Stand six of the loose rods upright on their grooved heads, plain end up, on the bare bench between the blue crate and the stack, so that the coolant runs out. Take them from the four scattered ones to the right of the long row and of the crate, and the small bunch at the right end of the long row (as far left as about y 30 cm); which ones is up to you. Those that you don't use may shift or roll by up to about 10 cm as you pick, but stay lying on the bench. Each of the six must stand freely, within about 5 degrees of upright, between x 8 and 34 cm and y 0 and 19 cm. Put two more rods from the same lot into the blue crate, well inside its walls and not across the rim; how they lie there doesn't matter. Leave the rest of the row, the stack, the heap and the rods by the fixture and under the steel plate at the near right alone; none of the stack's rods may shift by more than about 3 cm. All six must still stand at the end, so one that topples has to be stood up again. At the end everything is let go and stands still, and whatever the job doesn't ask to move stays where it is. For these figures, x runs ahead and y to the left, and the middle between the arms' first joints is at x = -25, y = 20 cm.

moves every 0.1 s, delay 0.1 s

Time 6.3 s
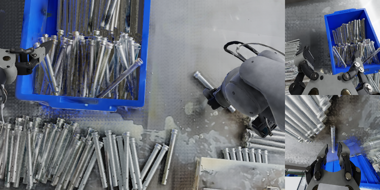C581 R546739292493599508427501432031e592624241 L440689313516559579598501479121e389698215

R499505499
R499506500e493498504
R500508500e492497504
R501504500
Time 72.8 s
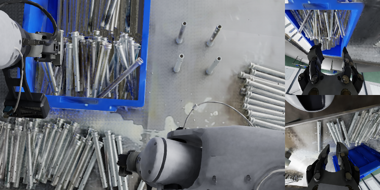C581 R493732248468595496407470520021e580630250 L453687306515596522401514505060e403590234

R494504500506489490500e458476507
R495503500505491491500
R498504499505492491500
R498505501507490490500
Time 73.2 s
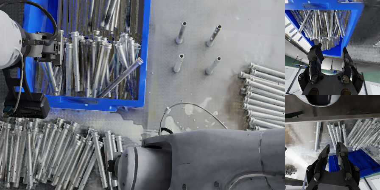C581 R491733248480598500402480506021e566623252 L453687306515596522401514505060e403590234

R497504500505491492500e464480498
R499504501506491492500e460476494
R504506504508489489500
R502504502505492492500
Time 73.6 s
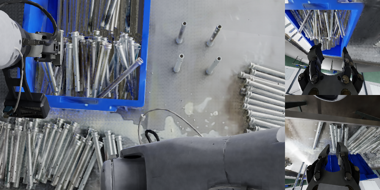C581 R490735248491599506401491492021e554618251 L453687306515596522401514505060e403590234

R501503501503495495500e477488493
R501502502503496496500e477487492
R503501502502497496500
R502500501
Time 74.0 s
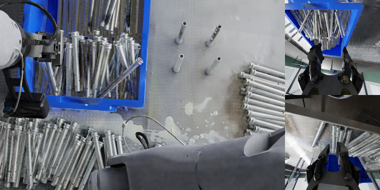C581 R491736248497599510401499484021e545614248 L453687306515596522401514505060e403590234

R502500502
R502500502
R502500502
hold
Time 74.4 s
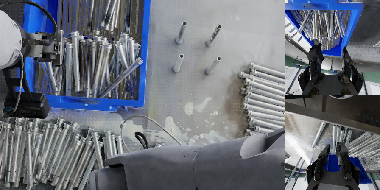C581 R491736248498599510401500484021e544614248 L453687306515596522401514505060e403590234

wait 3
R499504499500502500500
R499508499500504500500
R499507498500503500500
R499507498
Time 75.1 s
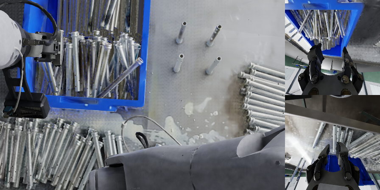C581 R491738249499599511401500487021e543615248 L453687306515596522401514505060e403590234

R499509498
R500507498
R500505499
R499505500
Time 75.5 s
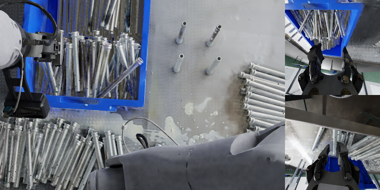C581 R491740248499599511401500488021e542616249 L453687306515596522401514505060e403590234

R501505500
R502504499
R502505499
R502506499
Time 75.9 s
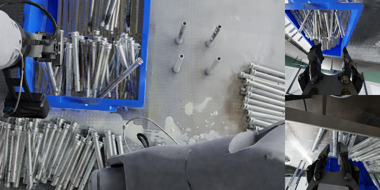C581 R492742249499599511401500488021e541617250 L453687306515596522401514505060e403590234

R502505499
R500502499500500501479
R500501499500500501479
R500501499500500500490
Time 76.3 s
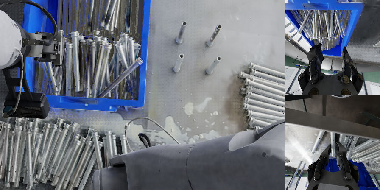C581 R492743249498599511401500488010e542618250 L453687306515596522401514505060e403590234

R500501499500500500491
R500501499500500500491
hold
hold
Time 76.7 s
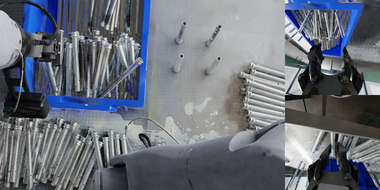C581 R492743249498599511401500488010e542618250 L453687306515596522401514505060e403590234

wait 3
R500496499
R500490499
R503483500498503503491
R507478502496506505491
R514480505494510509491
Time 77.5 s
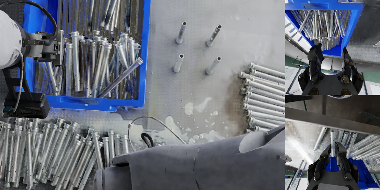C581 R493739248497600509401498490010e546616249 L453687306515596522401514505060e403590234

R517483507493512512491
R522486508492514513491
R522486508492515513491
R523486508492515513491
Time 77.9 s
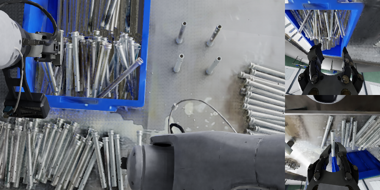C581 R499733250482598500402482507010e565613247 L453687306515596522401514505060e403590234

R523486508492515514491
R522486509492515514491
R522487509492515513491
R521487511492514513491
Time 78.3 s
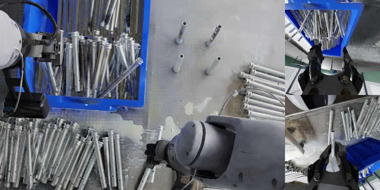C581 R507727253464593493410468529010e585614240 L453687306515596522401514505060e403590234

R521488513492514514491
R520489518493515514491
R519490519492516513491
R519490519492515513491
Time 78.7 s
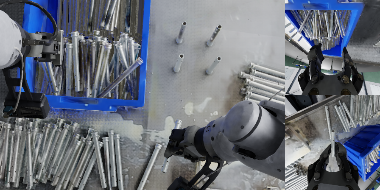C581 R514723257446584490425458550010e600619231 L453687306515596522401514505060e403590234

R518490519492515513491
R519491519492515513491
R519491519492515514491
R519492519492515514491
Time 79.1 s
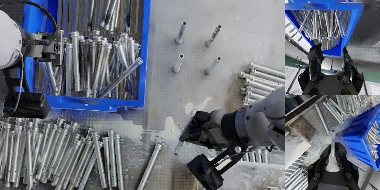C581 R520718265430571492444453569010e608624225 L453687306515596522401514505060e403590234

R519492519492515513491
R514494519492514513491
R509497519491514513491e509520495
R500503519491514513491e505522502
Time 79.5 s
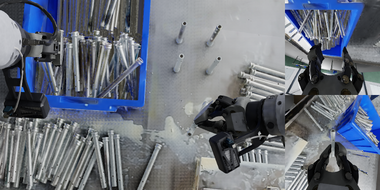C581 R526715272418557499468455584010e613630221 L453687306515596522401514505060e403590234

R492506520492514514491
R489509518492514513491
R488509516491513513491
R489508514491513513491
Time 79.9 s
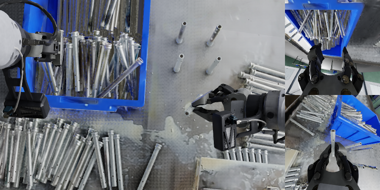C581 R522716280410541511494463593010e613638223 L453687306515596522401514505060e403590234

R490507512492513513491
R493505506495508508491
R494505505495508508491
R494502508494510510491
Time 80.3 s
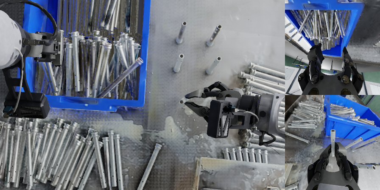C581 R519718285407530522514473595010e612644226 L453687306515596522401514505060e403590234

R495504504495507507491
R495503503495507507491
R495502504495509509491
R495503501495509509491e502515496
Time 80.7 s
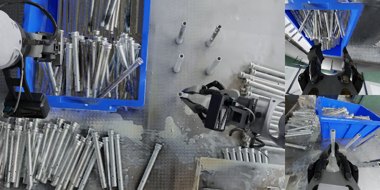C581 R517719287407522531528483595010e612648226 L453687306515596522401514505060e403590234

R496504501494509510491
R496503503493511511491
R497503501495507507491
R497501499497504505491
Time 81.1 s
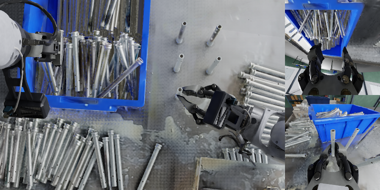C581 R516721289410513541541496591010e613654225 L453687306515596522401514505060e403590234

R499499502498505505491
R499500501498503503491
hold
R499498501
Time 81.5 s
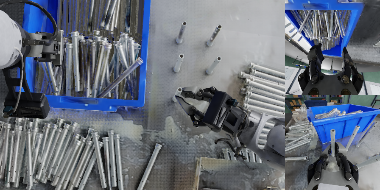C581 R515721289411511545545500589010e612656225 L453687306515596522401514505060e403590234

R500498501
R500498501
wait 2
R500502500
R500505500
R500506500
R499506500
R499506500
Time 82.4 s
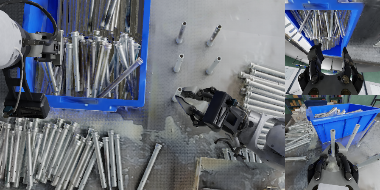C581 R515722289411511545546501589010e612656226 L453687306515596522401514505060e403590234

R500506500
R500500500
hold
hold
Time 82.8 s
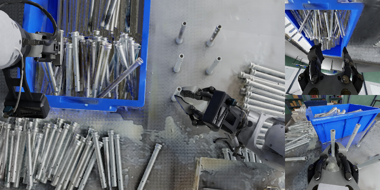C581 R515722289411510545546501589010e612657226 L453687306515596522401514505060e403590234

hold
hold
R500501500500500501525
R500501500500500501525
R500501500500500500520
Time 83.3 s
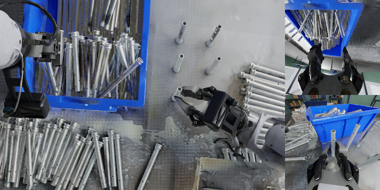C581 R515723289411510545546501589030e612657226 L453687306515596522401514505060e403590234

hold
hold
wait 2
R505498497
R511496494
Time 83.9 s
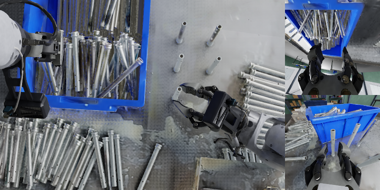C581 R515722289411510545545501589033e612656225 L453687306515596522401514505060e403590234

R518493487501498497500
R521490483502496494500
R518486482504493490500
R514484481505490486500
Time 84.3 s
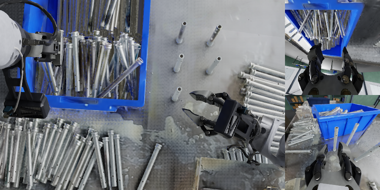C581 R521720283410515540540496591033e616652219 L453687306515596522401514505060e403590234

R511482482506489485500
R510481483506490486500
R505485483506490486500e508494472
R500489484506489485500e506497478
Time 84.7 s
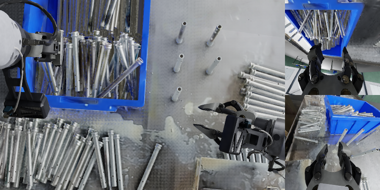C581 R525716274409532527522483596033e621646209 L453687306515596522401514505060e403590234

R491494485506489486500
R485499486507489486500
R481504484506488485500
R479504484505487485500
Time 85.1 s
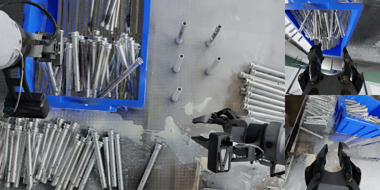C581 R522716267415549517502471596033e622644206 L453687306515596522401514505060e403590234

R478504483505487485500
R478505483506487485500
R478506483506487485500
R479506483506487484500
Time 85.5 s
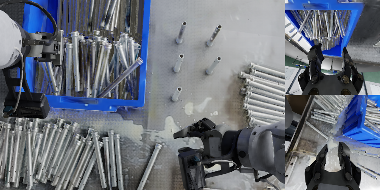C581 R515719260425566508479466592033e618638214 L453687306515596522401514505060e403590234

R479506483505487485500
R479506483505487485500
R481509483505487485500e475488534
R482511483505487485500e472490534
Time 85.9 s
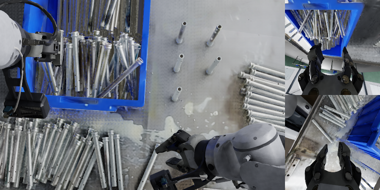C581 R508723254441580503457466583033e609632227 L453687306515596522401514505060e403590234

R485514483505487485500
R486514484505487484500
R488512486504487484500
R489510488505487485500
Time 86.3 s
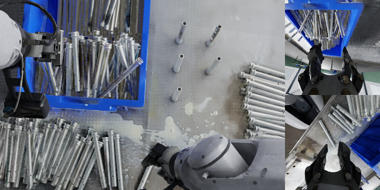C581 R504729248460592501437471572033e596627239 L453687306515596522401514505060e403590234

R494506494503492491500
R495505495503492491500
R496506497504491488500
R495504496503492491500e475498512
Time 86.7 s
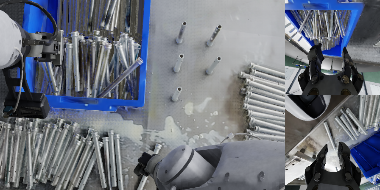C581 R503732245475597502424479562033e583624246 L453687306515596522401514505060e403590234

R497504498503492491500e477499510
R498506498503491489500
R497505498503492491500
R498505499504492490500
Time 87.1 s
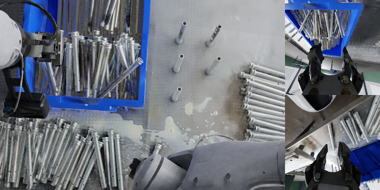C581 R502734244488599505415487551033e571622250 L453687306515596522401514505060e403590234

R500506500505490487500
R499504500503493492500
R499502500502496495500
R500502501502496495500
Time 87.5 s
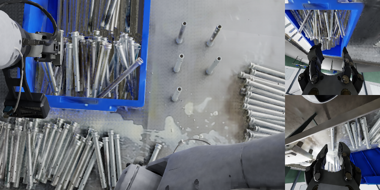C581 R503736244501600509409497542033e560621252 L453687306515596522401514505060e403590234

R499501501501497497500
hold
hold
hold
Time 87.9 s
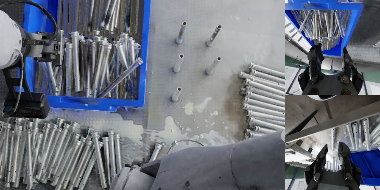C581 R503736244503599511408499539033e558621252 L453687306515596522401514505060e403590234

hold
R500502500
R500505500500502500500
R500507500
R501506500
R501506500
R501506500500502500500
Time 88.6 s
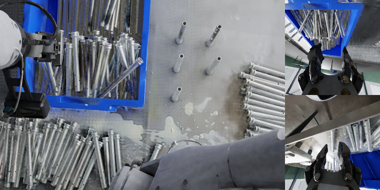C581 R503738244503599510409499541033e557622252 L453687306515596522401514505060e403590234

R501507500
R501505500
R500506500
R500507501
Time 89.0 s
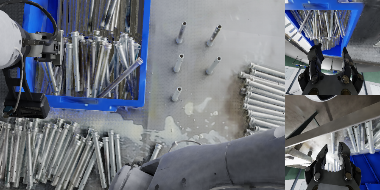C581 R502740244503599510409499542033e556624253 L453687306515596522401514505060e403590234

R501507500
R501505500
R501505500
R501505501
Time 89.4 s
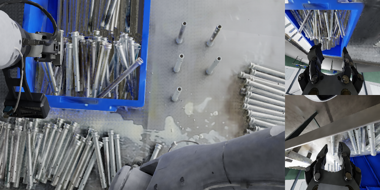C581 R502742244503599510409499542033e556625254 L453687306515596522401514505060e403590234

R501504501500500500466
R500502500500500500466
R500501500500500500479
R500501500500500500491
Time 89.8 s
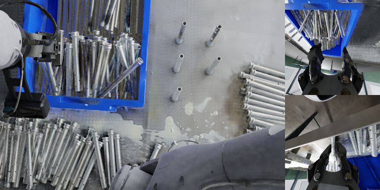C581 R503743244503599510409499542010e556625254 L453687306515596522401514505060e403590234

R500501500500500500491
R500501500500500500491
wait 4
R501496500
R501491500
R503482502499502503491
R505476506499505506491
R510476512498508510491
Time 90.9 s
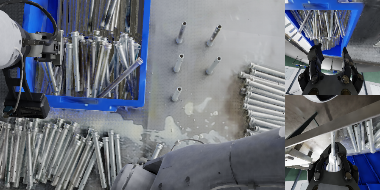C581 R503738244501600509410497544010e560623252 L453687306515596522401514505060e403590234

R513479515496510514491
R516480517496512515491
R518481517495513515491
R518482518495513516491e560514469
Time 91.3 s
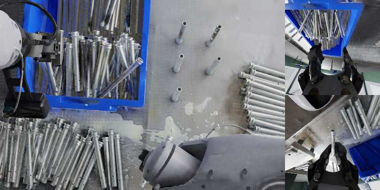C581 R507730250483599503418485556010e581622246 L453687306515596522401514505060e403590234

R519483519496514516491e556517466
R519486517495514516491
R520488518495513516491
R522490521495513516491
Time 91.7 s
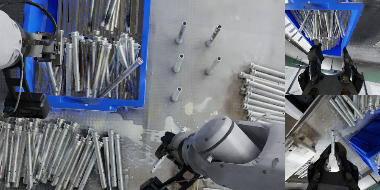C581 R512724256462593500434473570010e601627234 L453687306515596522401514505060e403590234

R522491520495513516491
R523491520495514515491
R523491519495514515491
R522492520495513516491
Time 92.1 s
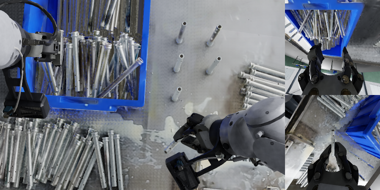C581 R519719264443582501454467582010e613635222 L453687306515596522401514505060e403590234

R522492520495513516491
R523495520495513515491
R523497519495512515491
R521504518495512515491
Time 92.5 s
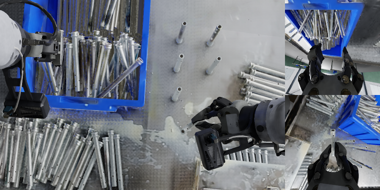C581 R526715272426567506476466591010e619641213 L453687306515596522401514505060e403590234

R520508518495513515491
R518511515495513515491
R516511514495513515491
R514511511494512515491
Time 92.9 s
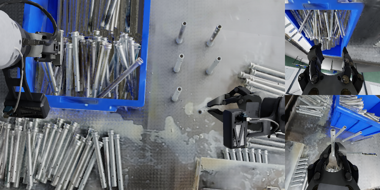C581 R532716280415550516500470595010e620646210 L453687306515596522401514505060e403590234

R512509509494511515491
R508507505496507509491
R504507504496507509491
R502504506496510513491
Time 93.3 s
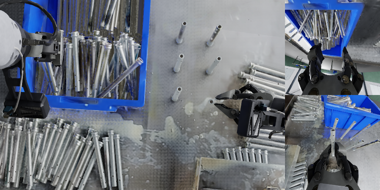C581 R535718284409534526519479596010e620650210 L453687306515596522401514505060e403590234

R502506503497507508491
R500507501497506508491
R497503503497508511491
R497506501496507509491
